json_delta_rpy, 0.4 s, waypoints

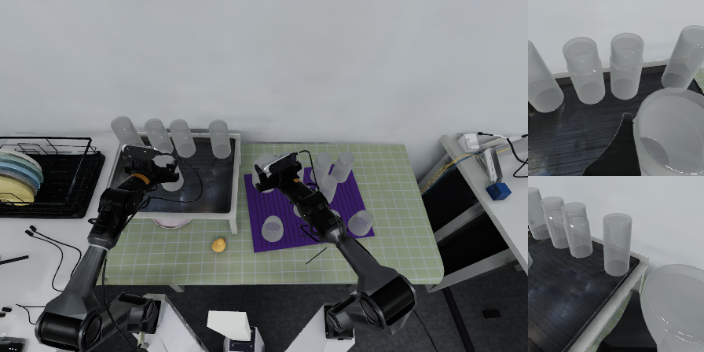R 379 -62 341, 77 53 -35, 57 -82 -1, 60. L 365 237 356, 84 -14 -53, -17 -99 -1, 60. Camera -114 -50 1084, 52 -1 -86, 2 -100 2

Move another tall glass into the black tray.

{"right": {"position": {"x": 44.4, "y": 154.7, "z": -6.6}, "rotation": {"roll": -0.8, "pitch": 0.8, "yaw": 8.7}, "grip": 0.38}, "left": {"position": {"x": 58.3, "y": 120.3, "z": -34.8}, "rotation": {"roll": -0.4, "pitch": 0.6, "yaw": 17.8}, "grip": 0.39}}
